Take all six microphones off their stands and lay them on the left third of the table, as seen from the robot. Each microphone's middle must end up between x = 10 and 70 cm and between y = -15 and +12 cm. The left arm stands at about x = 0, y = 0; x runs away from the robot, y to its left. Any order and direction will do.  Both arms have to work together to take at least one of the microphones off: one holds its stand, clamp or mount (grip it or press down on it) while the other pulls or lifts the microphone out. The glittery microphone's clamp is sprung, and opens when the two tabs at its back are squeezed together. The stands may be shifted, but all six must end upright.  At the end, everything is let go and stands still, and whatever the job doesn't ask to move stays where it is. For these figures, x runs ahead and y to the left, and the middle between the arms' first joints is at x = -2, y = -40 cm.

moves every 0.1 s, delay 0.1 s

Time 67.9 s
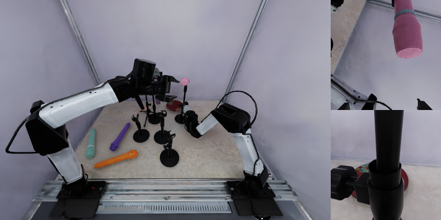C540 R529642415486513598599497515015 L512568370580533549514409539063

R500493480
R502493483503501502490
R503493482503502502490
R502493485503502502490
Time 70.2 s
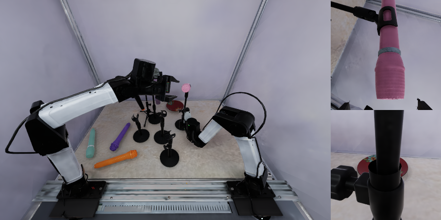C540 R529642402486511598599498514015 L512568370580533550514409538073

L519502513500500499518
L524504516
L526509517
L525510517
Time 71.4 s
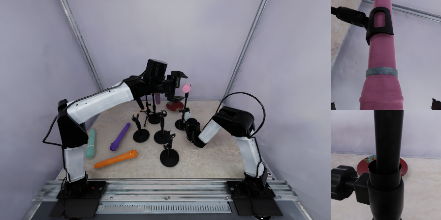C540 R529642402487511599599498514015 L523570378581531550513408538091

L514509508
L512507507
L509506505
L507505504
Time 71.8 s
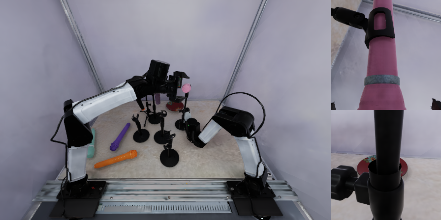C540 R529642402487511599599498514015 L525571379581532550513408538091

L507505503
L507505503
L507505503
L506504503
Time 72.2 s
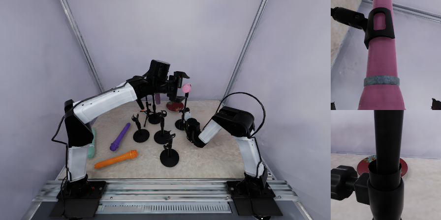C540 R529642402487511599599498514015 L526572379581532550513408538091

L505504502
L502502500
L500499499
L500498499
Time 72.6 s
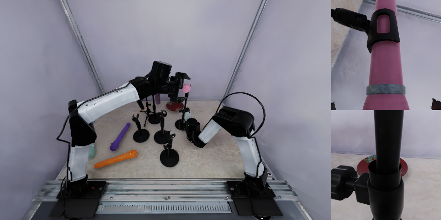C540 R529642402487511599599498514015 L527573380580533550513409539091

L500498499
L500498499
L500498499
L500498499
L500498499
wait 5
L499499500500501500460
L500499500500501500460
L500499500500501500460
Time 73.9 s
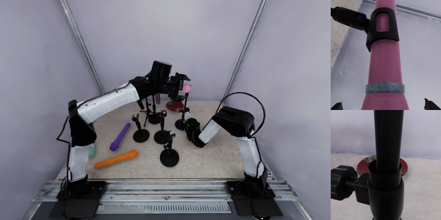C540 R529642402487511599599498514015 L527573380581533549513409539052

L500500500500500500460
L500502501500500500460
L500502501500500500460
L500502501500500500460
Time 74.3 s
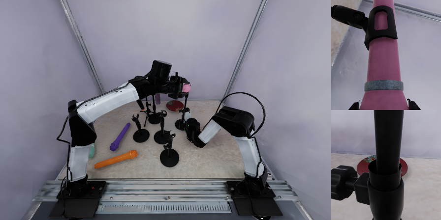C540 R529642402487511599599498514015 L527572380581532549513409539044

L500502501500500500460
L498499495
L496496488
L493491476
L489485464
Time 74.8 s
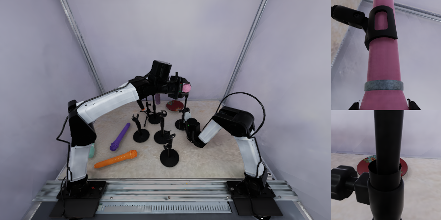C540 R529642402486511598599498514015 L527572379581532550513408538044

L486480453
L485477448
L485479453
L484480456
